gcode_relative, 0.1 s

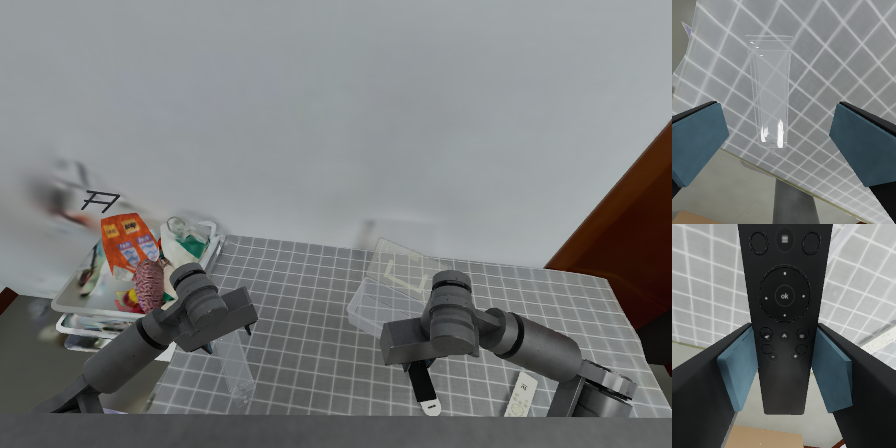R 297 -163 185, -2 -1 -100, 16 -99 0, 37. L 364 244 133, 6 4 -100, 48 -88 0, 82. Base. Camera 73 -2 851, 66 0 -75, 1 -100 0

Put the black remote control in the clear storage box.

T1 G91 G1 X4.0 Y4.1 Z-4.9 A-0.1 B0.4 C-4.7 S25.9
T2 G91 G1 X0.0 Y0.0 Z0.0 A0.0 B0.0 C0.0 S81.4
